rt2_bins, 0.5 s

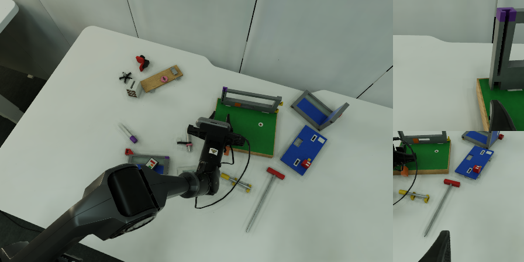R 114 -284 281, 84 14 -53, 15 -99 -3, 100. L 510 37 53, 97 6 -24, 6 -100 0, 35. Camera 164 -1 733, 38 13 -92, 31 -95 0

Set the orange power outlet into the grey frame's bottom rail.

0 128 128 128 128 128 128 0 125 86 137 94 133 88 162
